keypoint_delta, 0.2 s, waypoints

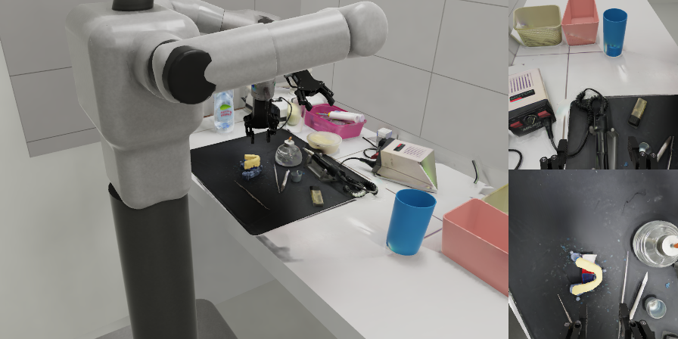R 17 514 1131, -3 96 27, 99 -1 16, 35. L 178 447 1205, 45 50 -74, -85 -1 -52, 69. Camera 638, 0 48 88, 100 0 0

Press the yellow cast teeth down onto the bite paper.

done
